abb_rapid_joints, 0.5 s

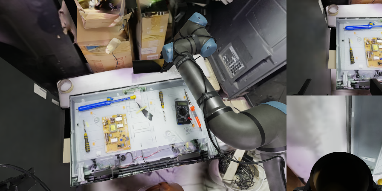R joints -80 -153 -34 -87 124 109, 836 -143 90, -16 52 -84, -96 10 25, 73. L joints -45 -54 -109 -86 73 41, 372 370 416, 46 1 -89, 1 -100 0, 87. Camera 307 44 921, 41 -7 -91, -18 -98 0
T_ROB_R: MoveAbsJ [-80.2,-152.8,-33.7,-86.9,123.9,108.8], vmax, fine, tool0;
T_ROB_R: g_MoveTo 72.7;
T_ROB_L: MoveAbsJ [-45.2,-54.4,-109.5,-86.3,72.9,40.8], vmax, fine, tool0;
T_ROB_L: g_MoveTo 87.1;

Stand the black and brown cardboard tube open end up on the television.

T_ROB_R: MoveAbsJ [-78.2,-145.4,-44.0,-81.0,119.8,102.7], vmax, fine, tool0;
T_ROB_R: g_MoveTo 32.9;
